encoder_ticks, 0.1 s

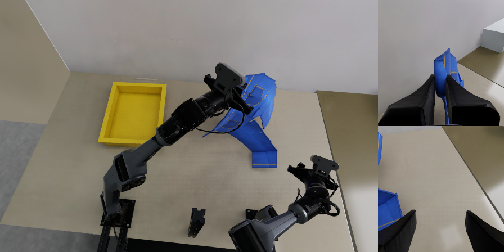R joints -56 47 -30 38 42 -61, 187 -437 216, 69 -31 -66, -36 -93 6, 60. L joints -62 108 -143 25 59 -16, 314 -115 513, 74 -62 -27, -65 -76 -1, 12. Camera -139 12 1032, 50 3 -87, 9 -100 2
1414,2583,1707,2480,2528,1359,60,1346,3281,425,2328,2716,1871,12

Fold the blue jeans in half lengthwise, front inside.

1337,2647,1664,2544,2579,1258,52,1309,3295,401,2356,2665,1844,0
